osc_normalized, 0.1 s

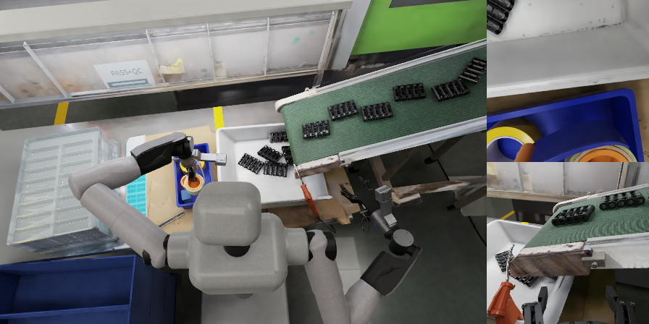R 263 -426 274, 90 36 -24, 37 -93 0, 70. L 375 194 141, 1 -1 -100, -100 3 -1, 20. Camera -179 -27 1287, 48 1 -88, -2 -100 -2

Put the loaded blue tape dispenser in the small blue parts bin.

[0.000, 0.000, 0.000, 0.000, 0.000, 0.000, -1.00, -0.005, -0.026, -0.003, -0.004, 0.007, -0.012, 1.00]
